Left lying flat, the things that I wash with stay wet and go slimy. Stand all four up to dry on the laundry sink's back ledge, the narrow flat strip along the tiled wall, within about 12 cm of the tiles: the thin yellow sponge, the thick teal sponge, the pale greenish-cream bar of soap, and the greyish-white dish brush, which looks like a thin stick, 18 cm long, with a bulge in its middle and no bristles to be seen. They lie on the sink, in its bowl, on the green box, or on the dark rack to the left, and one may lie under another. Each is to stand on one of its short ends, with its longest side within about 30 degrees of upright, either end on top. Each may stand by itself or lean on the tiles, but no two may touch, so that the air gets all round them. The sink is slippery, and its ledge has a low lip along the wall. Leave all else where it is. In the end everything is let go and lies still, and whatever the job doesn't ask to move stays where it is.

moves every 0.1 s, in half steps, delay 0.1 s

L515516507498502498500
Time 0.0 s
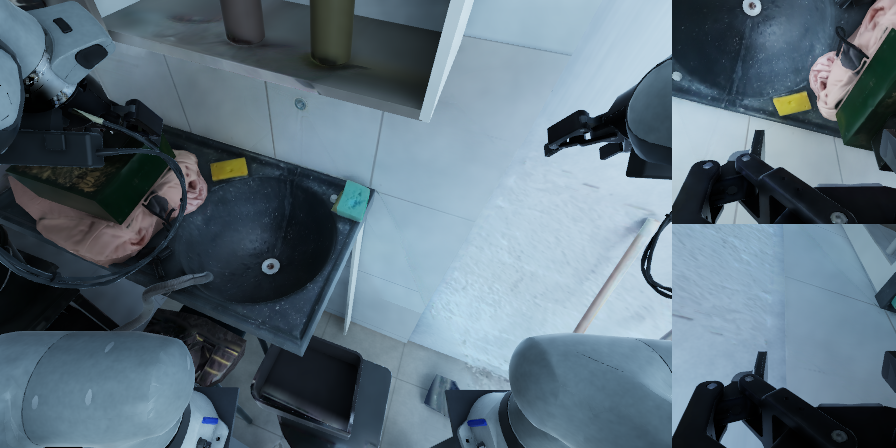C551 R600593362498588547400497502088e585549212 L422592361499588548400499501087e432549211

L531532515496504498500
L550560527493510493500
L553574531489514489500
L559594535485518483500
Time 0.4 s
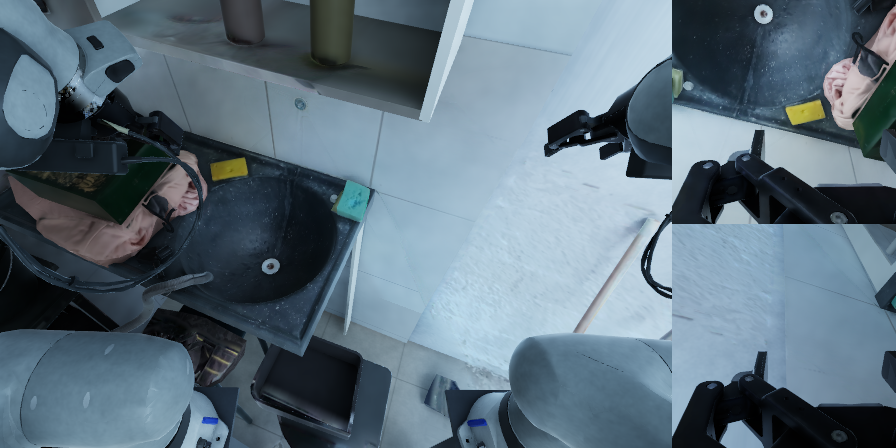C551 R600593362498588547400497502088e585549212 L428601364504590544400502505087e429544216

L561604540484520480500
L564610544483520482500
L562608548487518485500
L564602552491516489500
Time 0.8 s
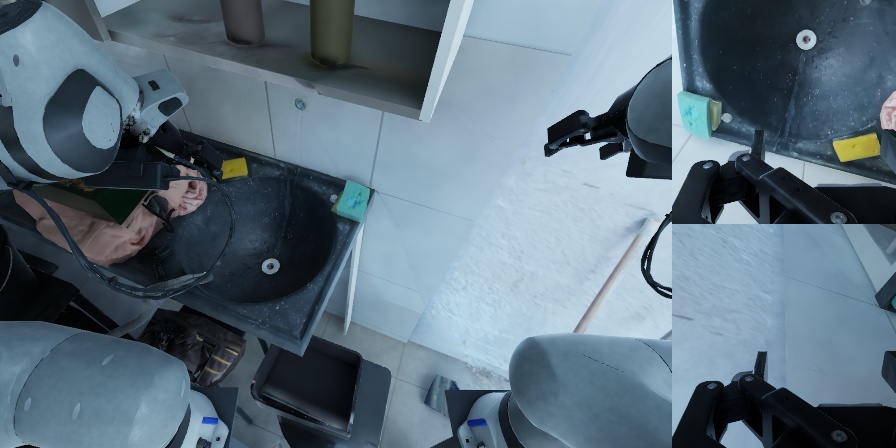C551 R600593362498588547400497502088e585549212 L441623371521593531403516518087e421531237

L565604554493512489500
L571600559497508494500
L571598562500506496500
L577592563504502500500
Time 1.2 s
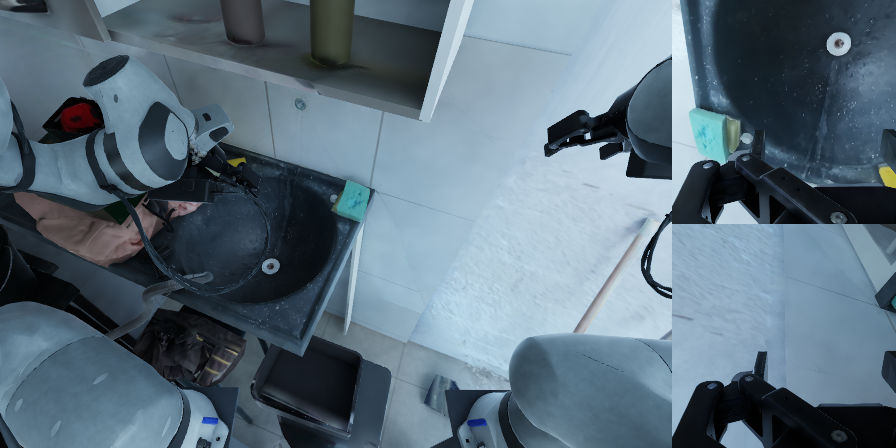C551 R600593362498588547400497502088e585549212 L454644382528593525406522524087e423522268

L579590565506500503500
L587584566509498507500
L590580568511496509500
L598568567513494513500
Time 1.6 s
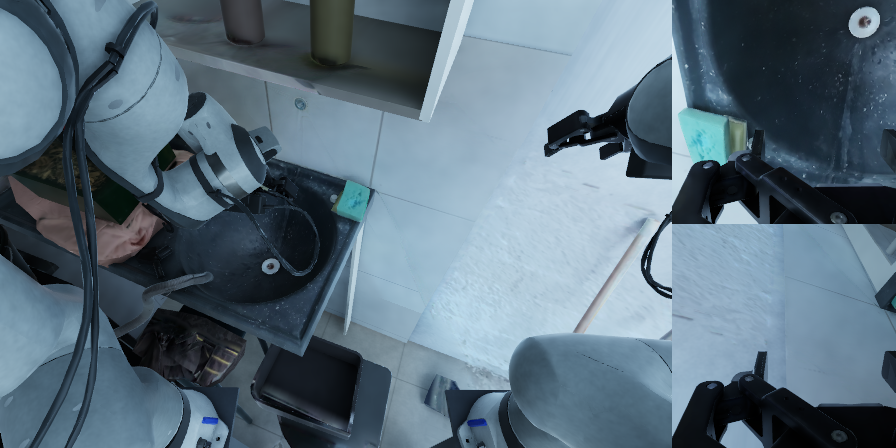C551 R600593362498588547400497502088e585549212 L471662394525592529405517525087e444525294

L605558565515492513500
L613534556517492518500
L618524547516494520500
L614496528512500519500
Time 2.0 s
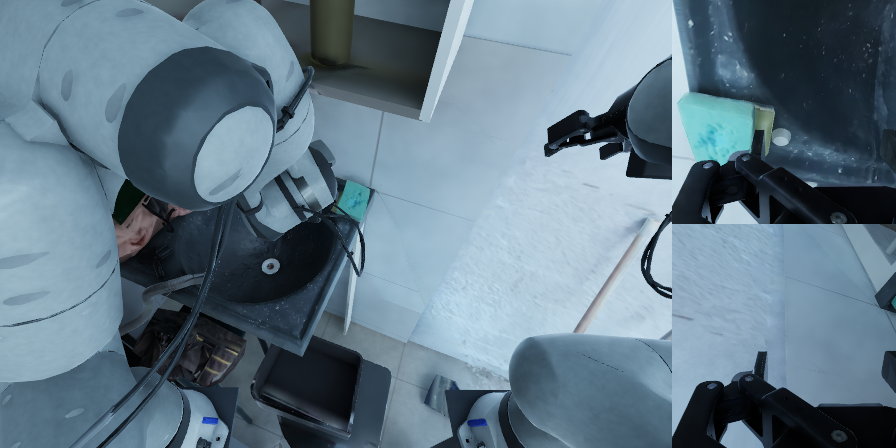C551 R600593362498588547400497502088e585549212 L493672406513591540403504522087e469537305

L597482515509504517500
L572470502501508510500
L563472494497510508500
L528498500496506504500
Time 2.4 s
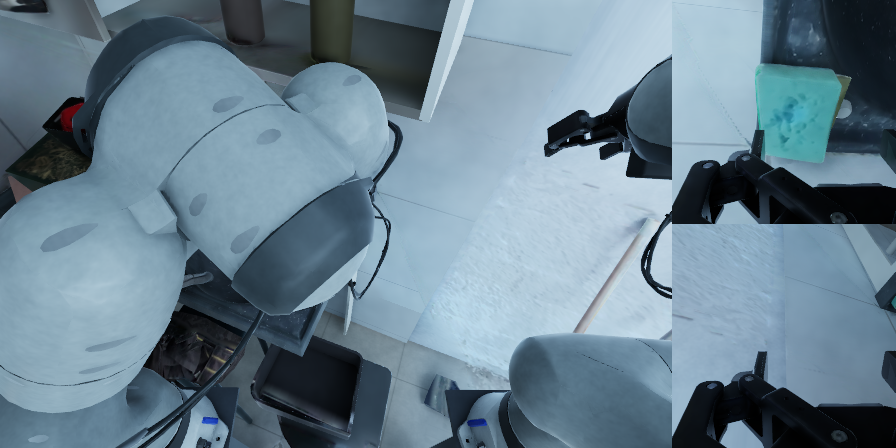C551 R600593362498588547400497502088e585549212 L513669408506590544404494527087e486544295

L511518511
L497524512
L501508506
L506496497
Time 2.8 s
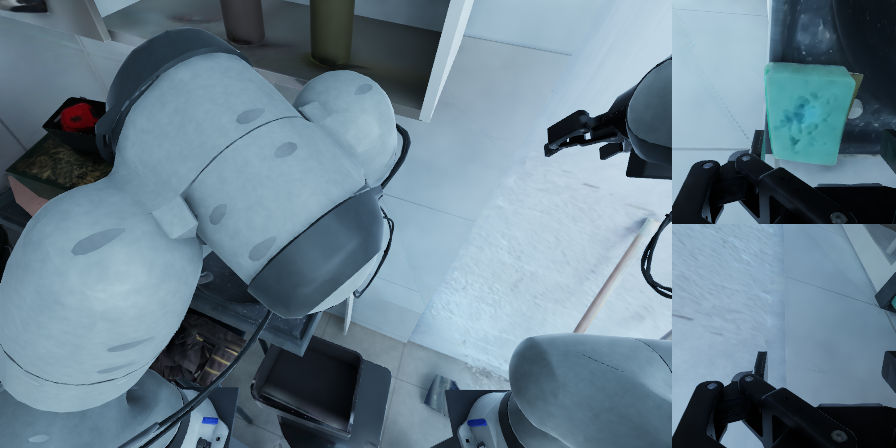C551 R600593362498588547400497502088e585549212 L515671409505590543404492528087e488546295

L502498496
hold
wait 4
L504512502
L509522507
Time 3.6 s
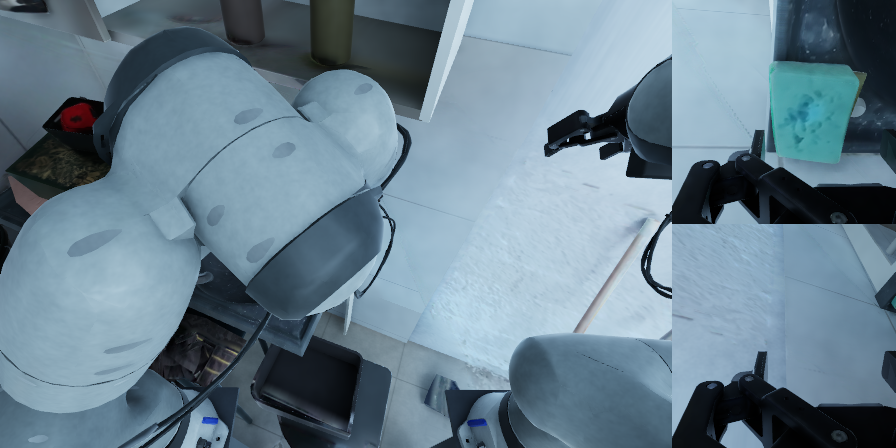C551 R600593362498588547400497502088e585549212 L516671409506590543404493528087e488546296

L509540517
L508548527
L504546526
L506536523
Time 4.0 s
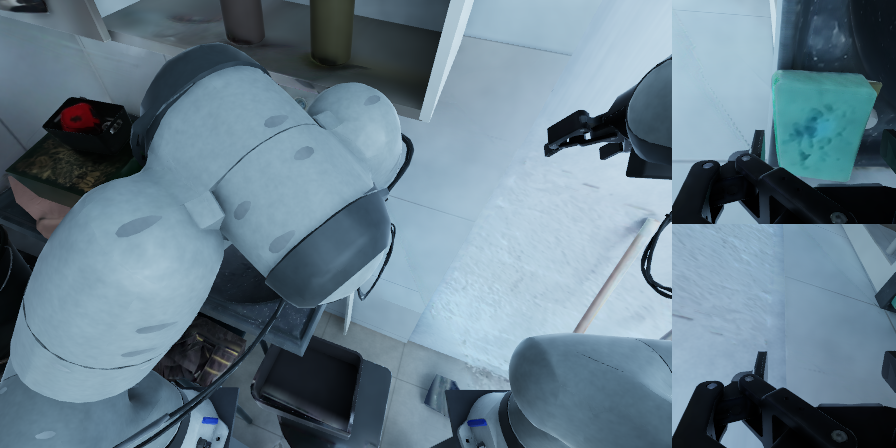C551 R600593362498588547400497502088e585549212 L517678411505590542404493528087e490551300

L505526514
L503522512
L501512508
L503504506
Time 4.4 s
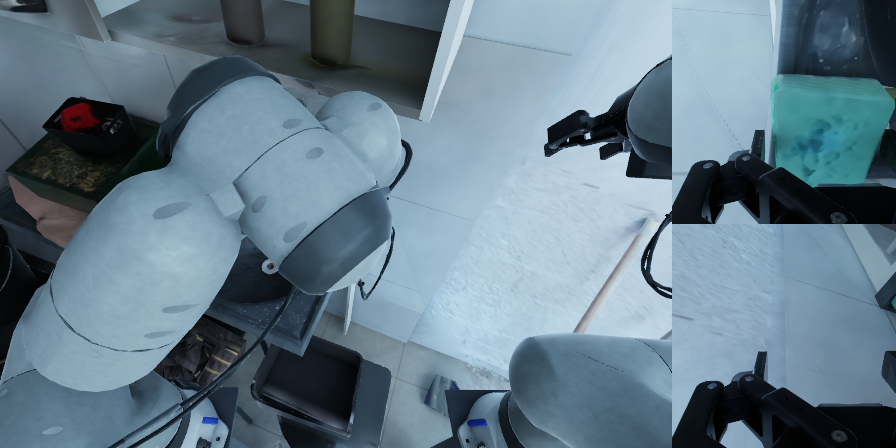C551 R600593362498588547400497502088e585549212 L517683414506590542404493528087e492554304

hold
hold
hold
hold
L500502500500502500460
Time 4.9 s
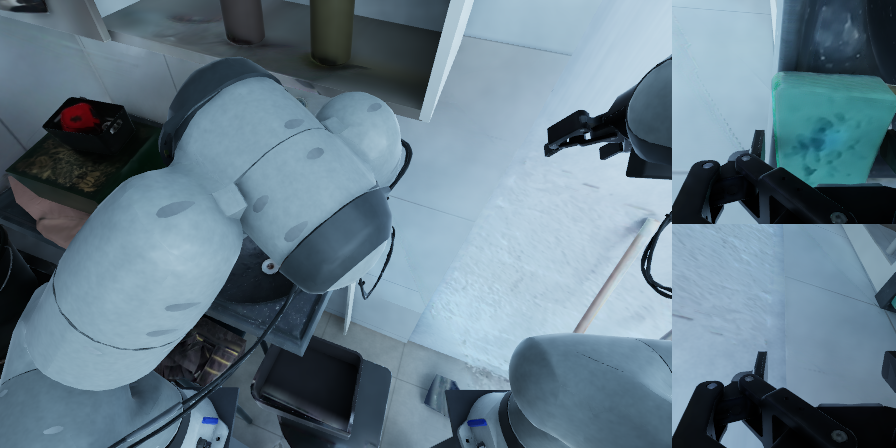C551 R600593362498588547400497502088e585549212 L518683414506590543404493528087e492555305

L500502500500502500460
L500500502500500500460
L500498500500500500460
L500500498500500500460
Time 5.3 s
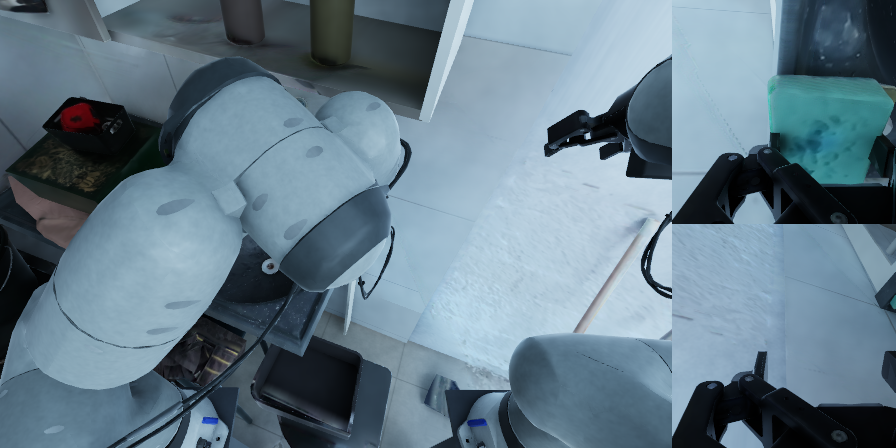C551 R600593362498588547400497502088e585549212 L518683414506590543404493529066e491555305

L498500498500500500460
L498500498500500500460
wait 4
L500476498
L500454496
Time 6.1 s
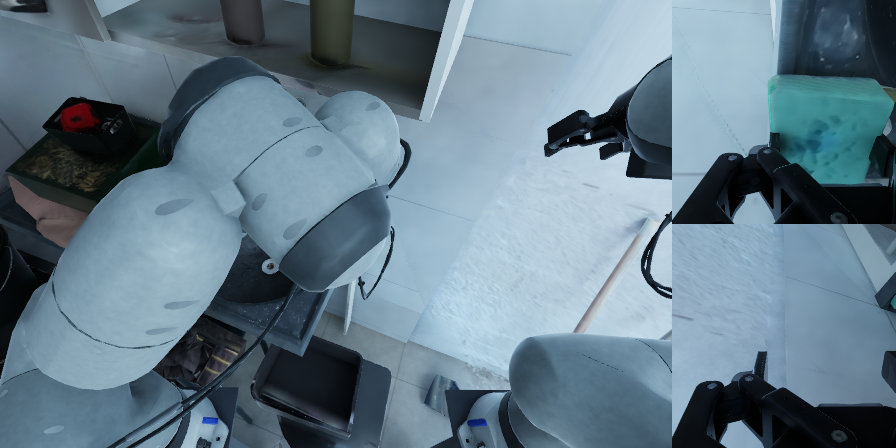C551 R600593362498588547400497502088e585549212 L518683414506590543404493529066e492554304

L495446493506484505490
L487458493511468509490
L484478497515456513490
L484486499515448511490
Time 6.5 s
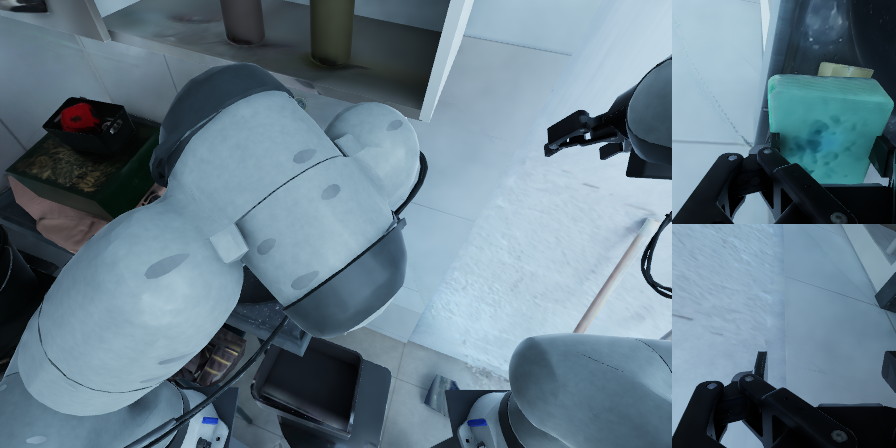C551 R600593362498588547400497502088e585549212 L516674413497588547402489514066e496555293

L477488508511444507490
L483488509510444505490
L486492505508444499490
L483492507510444497490
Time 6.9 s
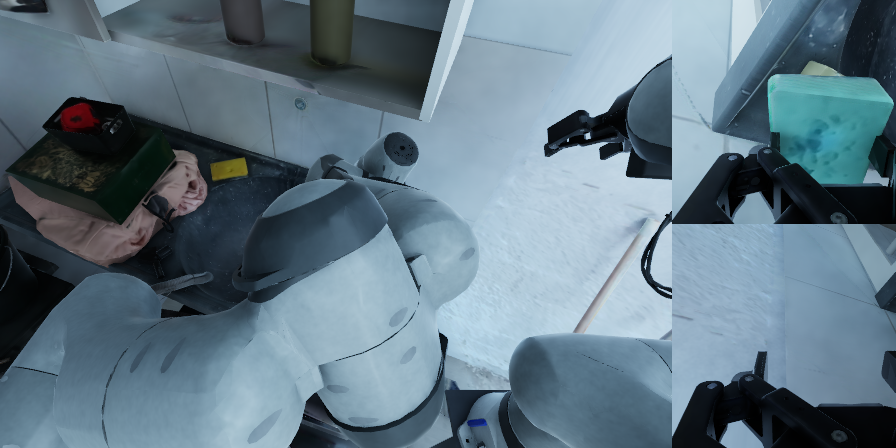C551 R600593362498588547400497502088e585549212 L512672413475584548405487473066e508569279

L486494505509444491490
L486494505509444489490
L488494505507448485490
L487496507510448483490
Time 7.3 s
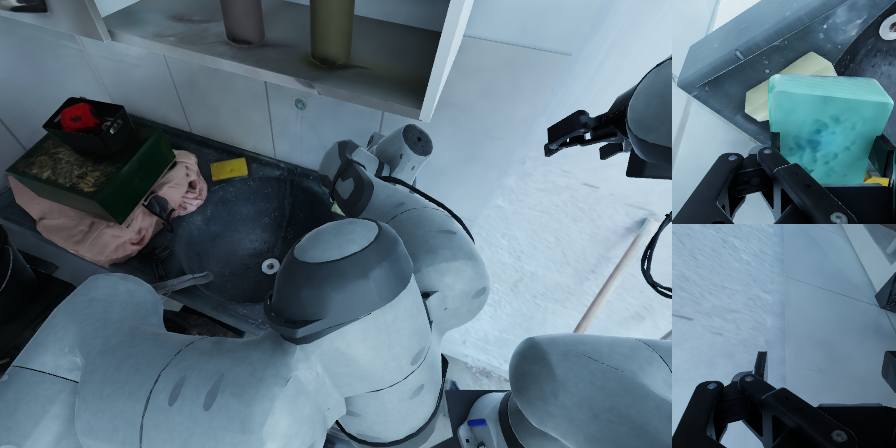C551 R600593362498588547400497502088e585549212 L509672414463584540423497436066e511577278

L490496505510450481490
L492496505512450479490
L492498505512452475490
L487498507512454473490
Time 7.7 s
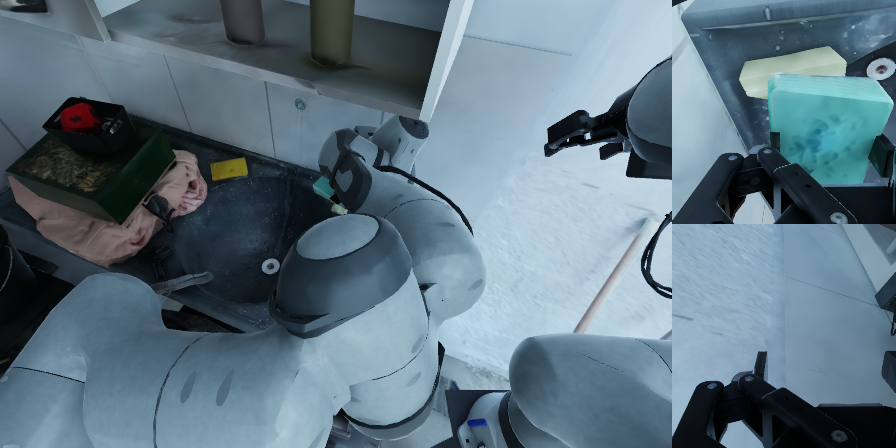C551 R600593362498588547400497502088e585549212 L506671414463587533453513413066e511579280

L487498507515454471490
L490494505515456469490
L492494505517458469490
L490496505519458468490
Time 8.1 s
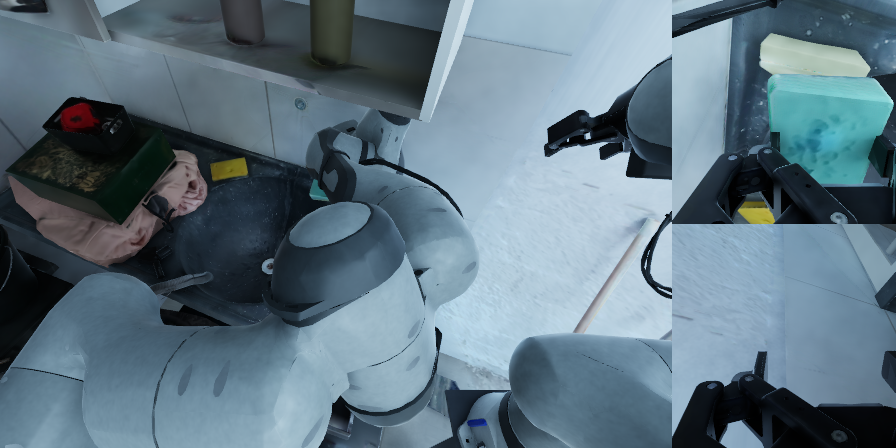C551 R600593362498588547400497502088e585549212 L503671416471591531489529405066e510577282

L489498507521460468490
L491498507521460466490
L491496507523462466490
L491494509523464466490
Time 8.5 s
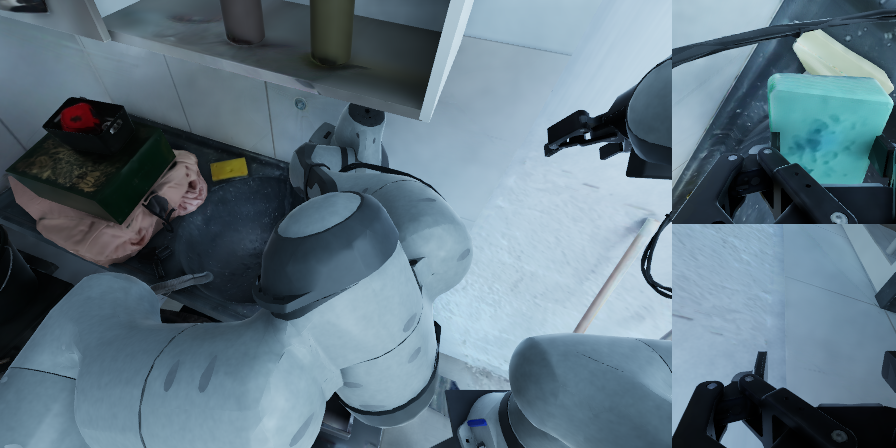C551 R600593362498588547400497502088e585549212 L500670417483591537526541413066e509573282

L489494511525464466490
L489494511525464464490
L489494515525464464490
L488494517523466462490
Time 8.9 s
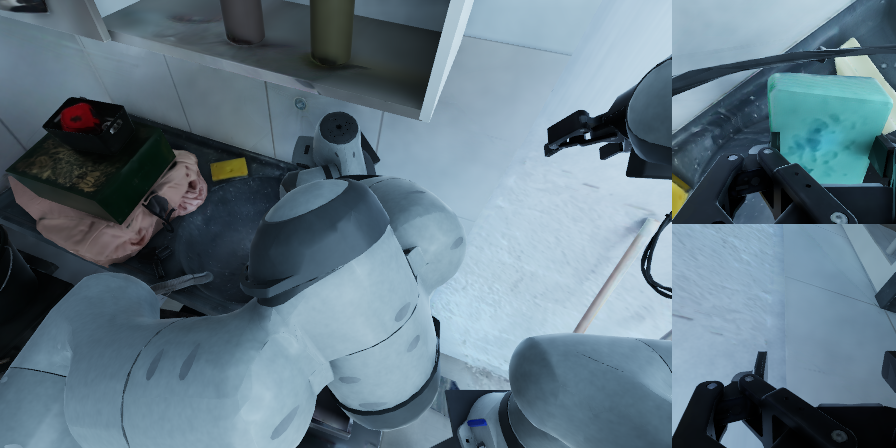C551 R600593362498588547400497502088e585549212 L498669419494586550559544432066e508570282

L488492525524468460490
L485492529524470458490
L485494537518478455490
L486494543512486451490
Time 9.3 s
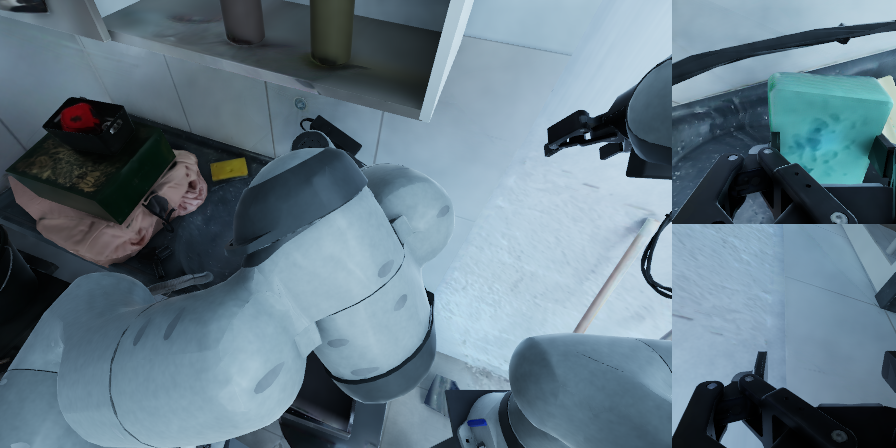C551 R600593362498588547400497502088e585549212 L494667424505577563584531456065e505566288

L490496547504500452490
L492500549500512458490
L500514542497516470490
L502520540498516480490
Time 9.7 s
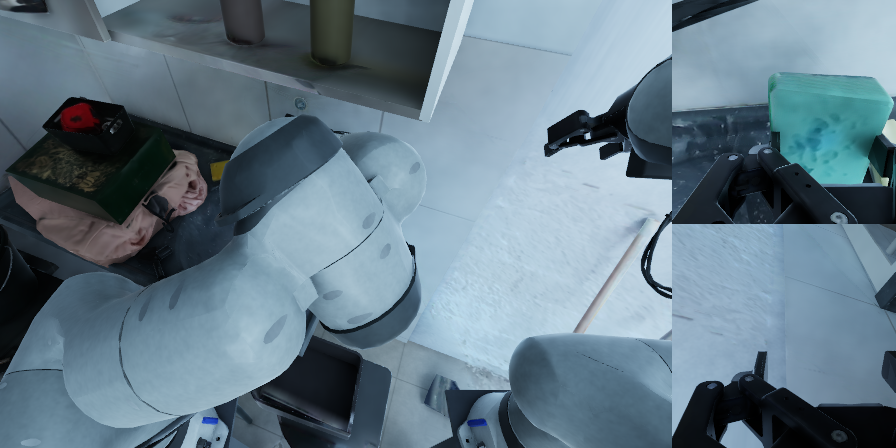C551 R600593362498588547400497502088e585549212 L492668432529571564590503456065e502565297

L513528529499510492490
L514528523
L511514513
L505502507
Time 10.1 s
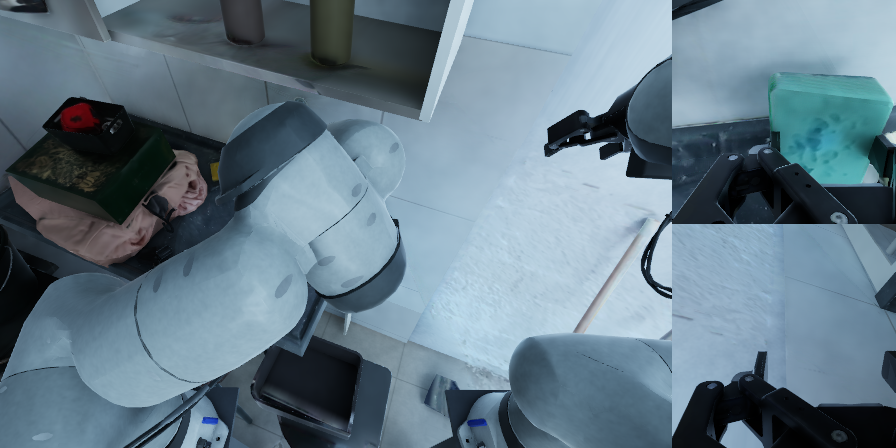C551 R600593362498588547400497502088e585549212 L493673437537570561587497451065e500567305

L500494504
L502496502
hold
hold
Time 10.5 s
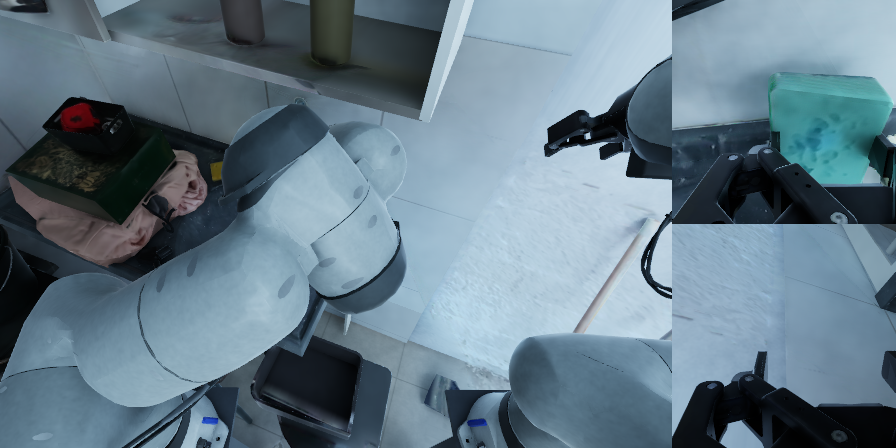C551 R600593362498588547400497502088e585549212 L493673438537570562587498451065e500568305

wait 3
L498504504
L495506508500498500490
L495508510
L495510512500496500490
L497512506
L498512504
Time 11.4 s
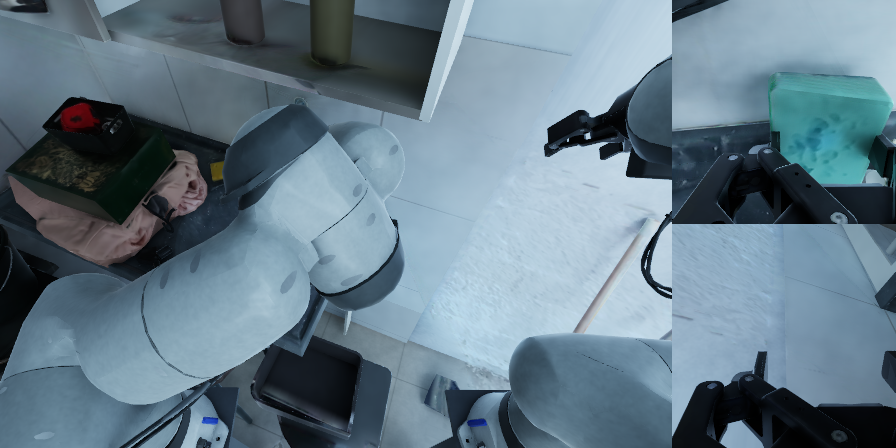C551 R600593362498588547400497502088e585549212 L492674439536570562588497452065e500569306

L500510502
L500510504
L500506502
L498504502
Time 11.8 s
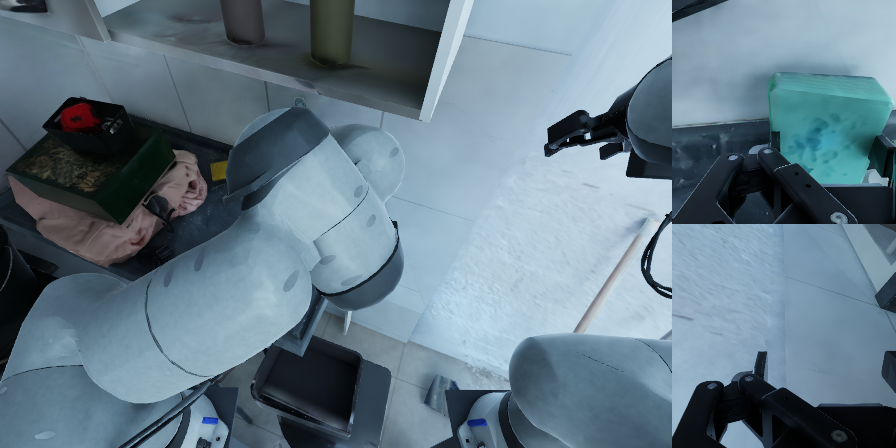C551 R600593362498588547400497502088e585549212 L493676439536570562588497453065e500570307

hold
hold
L498500502500500500522
L498500502500500500522
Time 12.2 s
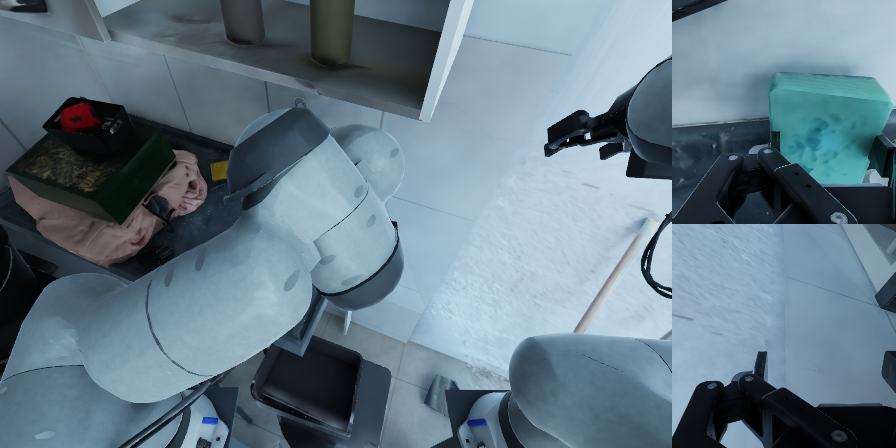C551 R600593362498588547400497502088e585549212 L492676439536570562588497453065e500570307

L500500500500500500522
L502500500500500500516
L500502498500500500507
hold
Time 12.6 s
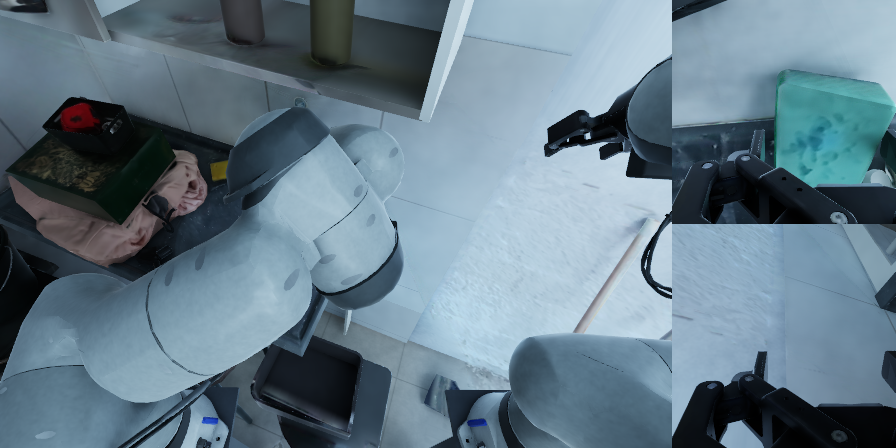C551 R600593362498588547400497502088e585549212 L492676440536570562588497453087e500570307

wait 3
L491488483
L483478466
L481464440494498501500
L484460426486498501500
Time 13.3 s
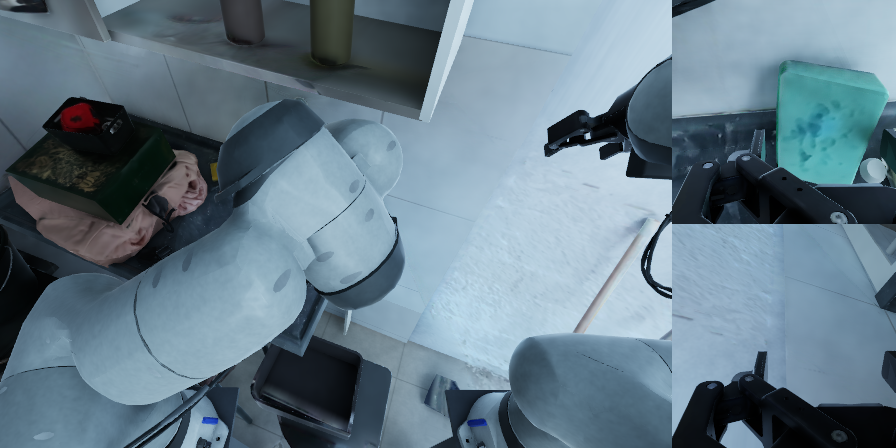C551 R600593362498588547400497502088e585549212 L490674435535570562588497453087e498565305

L519472421468496501500
L547486426456494502500
L564494437463494515500
L559498441474494522500
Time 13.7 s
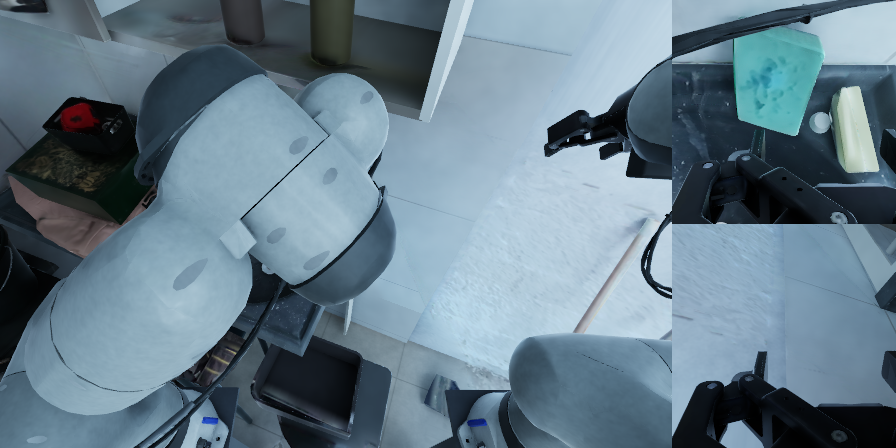C551 R600593362498588547400497502088e585549212 L495668420532583546590489457087e492551298

L549512450484496525500
L533518465490498523500
L511526493495498516500
L508528505497498508500
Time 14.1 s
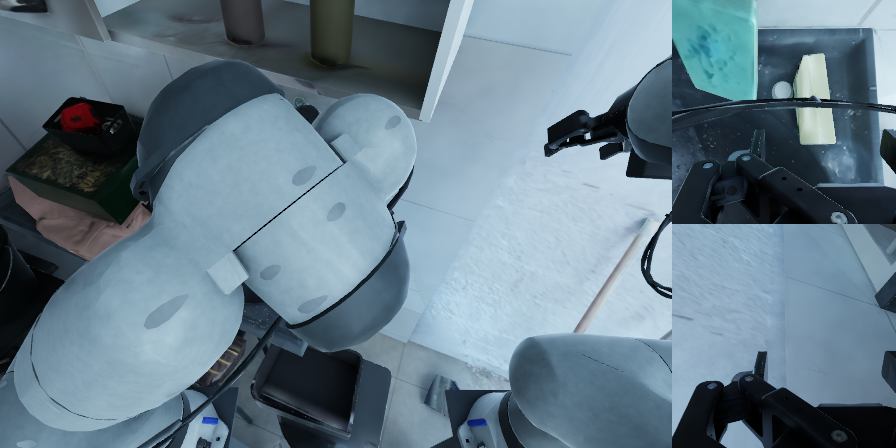C551 R600593362498588547400497502088e585549212 L505671411518591537591498460087e494551291

L503518508
L500506504
hold
hold
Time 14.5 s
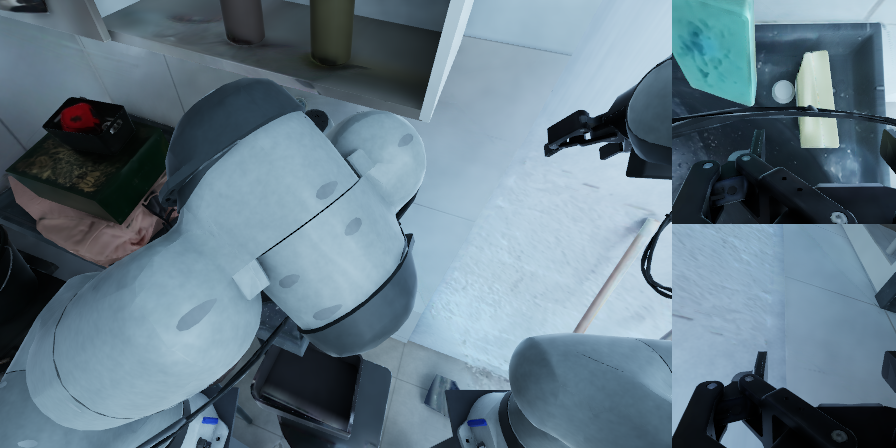C551 R600593362498588547400497502088e585549212 L505674412516591537592500460087e497555292

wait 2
L504510502500496500472
L508518505500492500472
L513532513500490500474
L512542519502490502485
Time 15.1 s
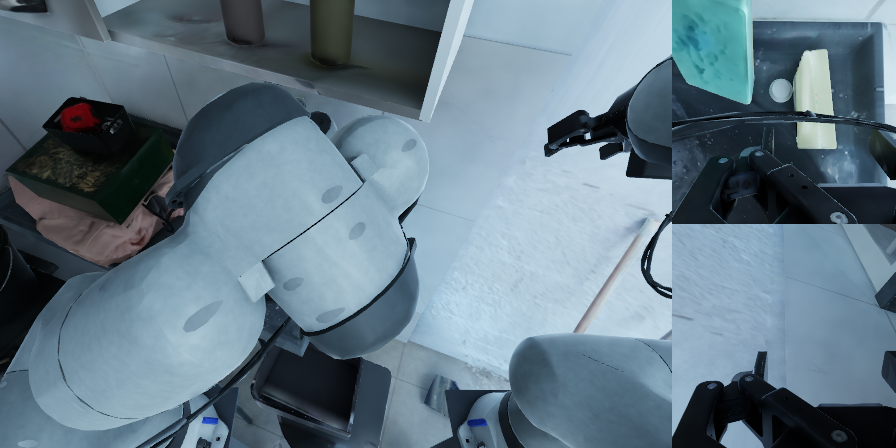C551 R600593362498588547400497502088e585549212 L506676412515592537593499463070e498556292

L510544523502494500495
L508544521
L506536519
L502530518
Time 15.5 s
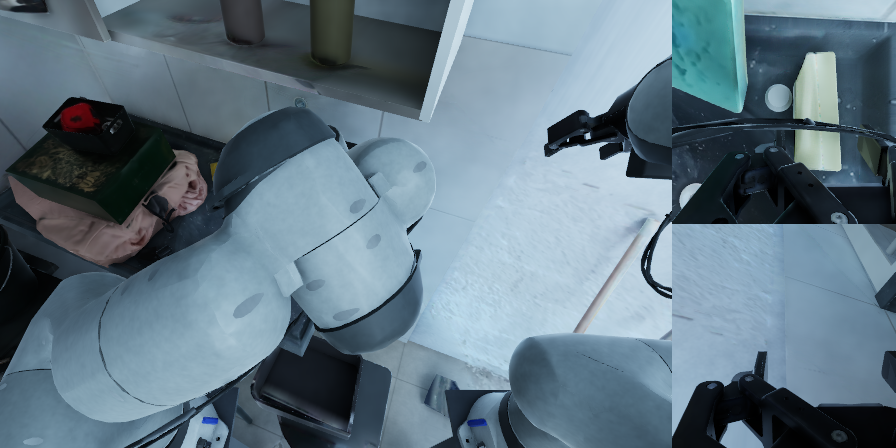C551 R600593362498588547400497502088e585549212 L508684415514591538594500467059e501563296

L505522514
L503518510
L501510506
L500506504
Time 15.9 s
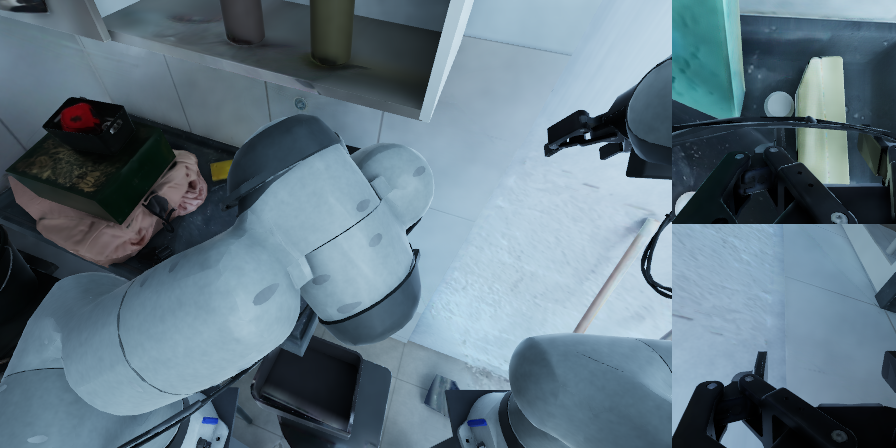C551 R600593362498588547400497502088e585549212 L509688417514591538594500467059e502566298

hold
hold
hold
hold
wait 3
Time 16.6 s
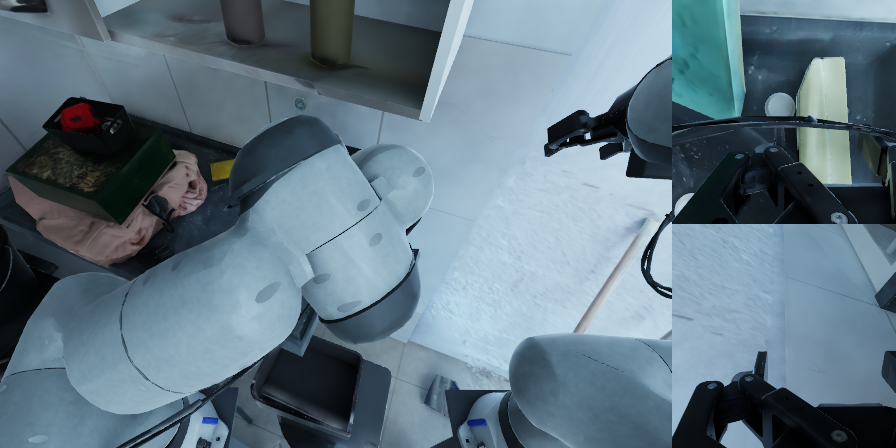C551 R600593362498588547400497502088e585549212 L509688418514591538594500467059e502567299

hold
L500500500500500500460
L500500500500500500460
L500498500500500500460
L500498500500500500460
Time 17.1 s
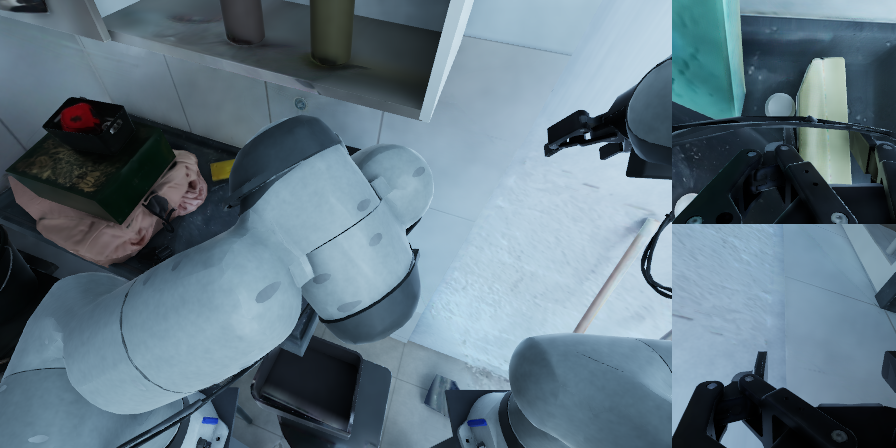C551 R600593362498588547400497502088e585549212 L509688418514591538594500467043e502567299

L500498500500500500461
L500498500500500500461
L500498500500500500461
hold
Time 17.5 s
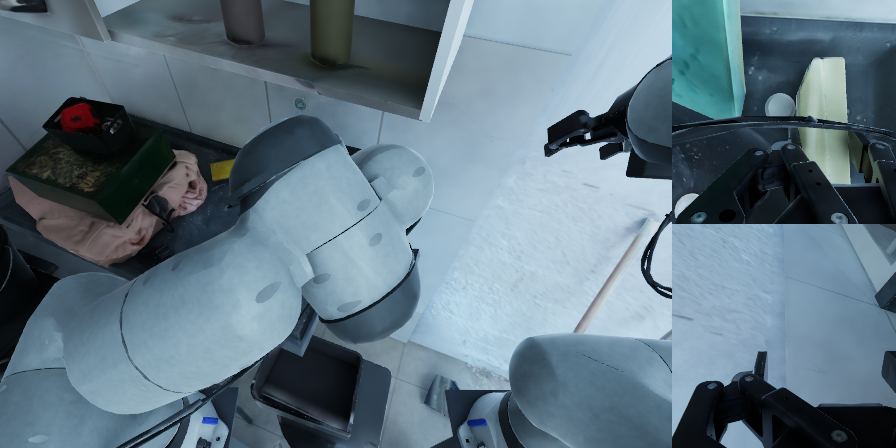C551 R600593362498588547400497502088e585549212 L509688418514591538594500467039e502566299

L498476498
L499454494
L501448492502518500490
L501460490506534499490
L500476498510546499490
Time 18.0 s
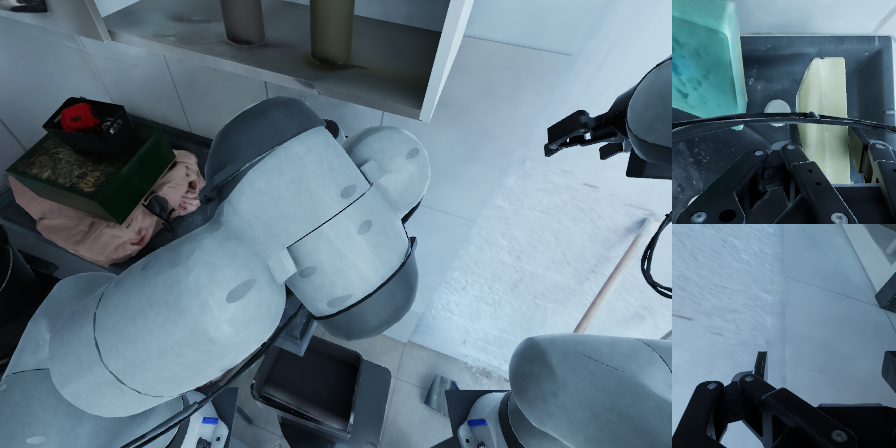C551 R600593362498588547400497502088e585549212 L509680417517591539591501458039e499560298

L502482500514554499490
L506488501514556501490
L504490498516554503490
L504492500517552508490
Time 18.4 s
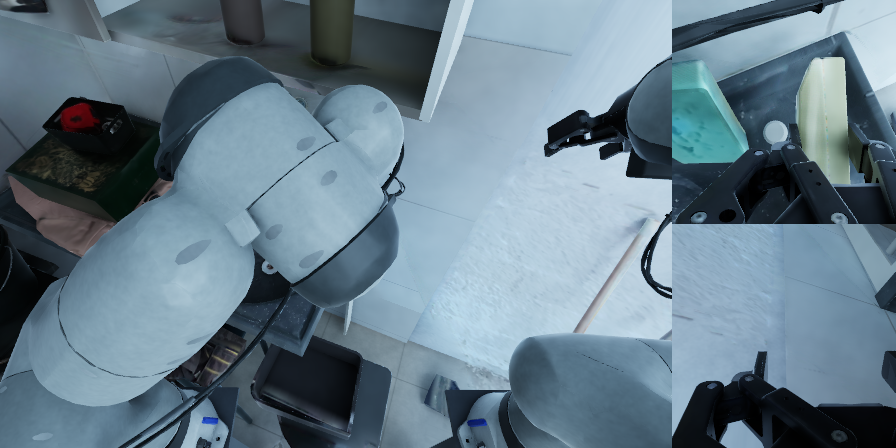C551 R600593362498588547400497502088e585549212 L510676418530587538568508427039e493554301

L506492501519552510490
L504494500519550512490
L504492502521550514490
L504492502523548516490
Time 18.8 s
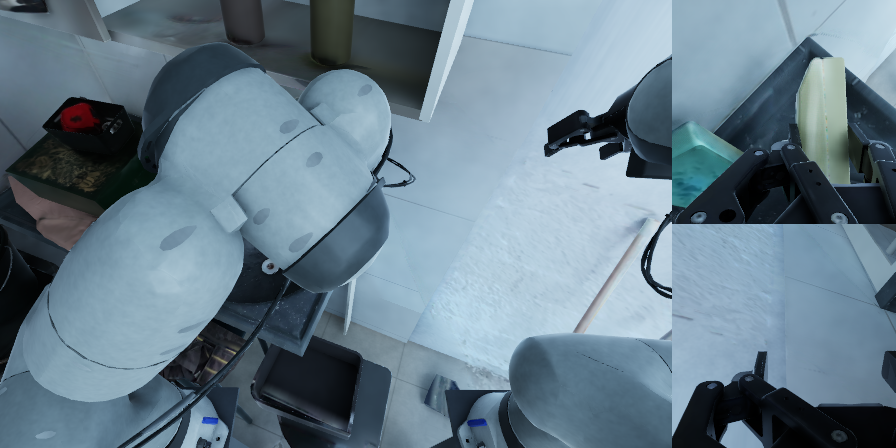C551 R600593362498588547400497502088e585549212 L511675418537585537535524409039e490552302

L504494500524546518490
L502494500526544520490
L502492502530542521490
L504494504532540523490
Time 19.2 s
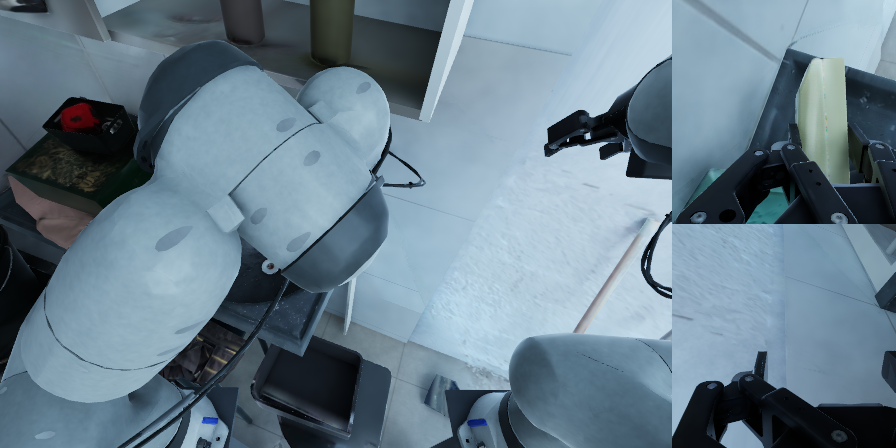C551 R600593362498588547400497502088e585549212 L511673419538584540498544410039e491552302

L502496504532540525490
L502496504532538527490
L503494506534536527490
L503494506536534529490
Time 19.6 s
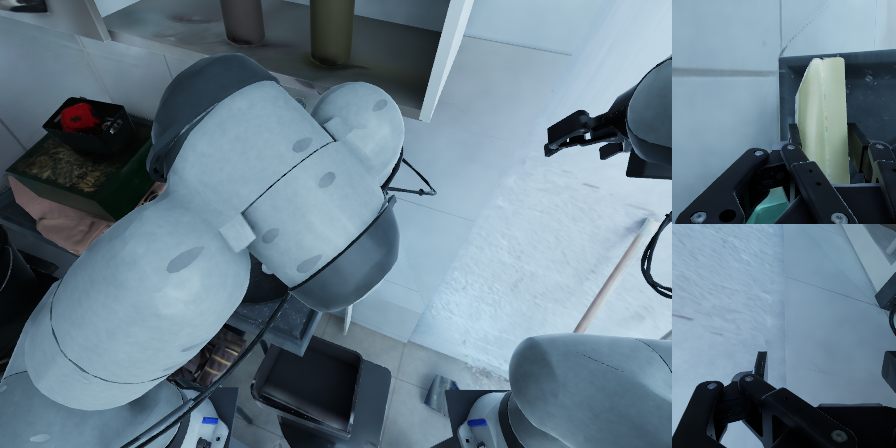C551 R600593362498588547400497502088e585549212 L512672420535580548463559428039e494554298

L503496506536532529490
L503494508535530531490
L503492510535532531490
L505492510533532533490
